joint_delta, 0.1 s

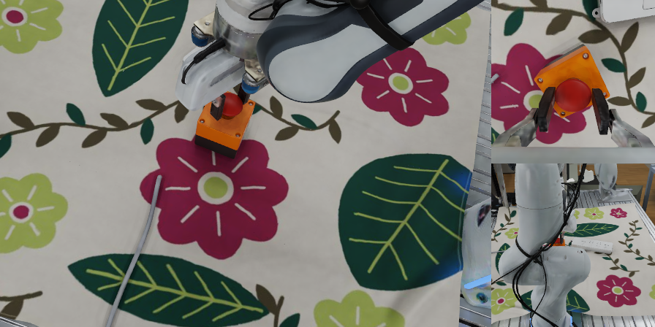R joints -3 5 -1 -145 0 150 69, 460 -30 92, 0 0 -100, -47 -88 0, 42. Camera 390 436 729, 2 -51 -86, -93 -32 17

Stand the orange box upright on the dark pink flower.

R500450499503498448501488
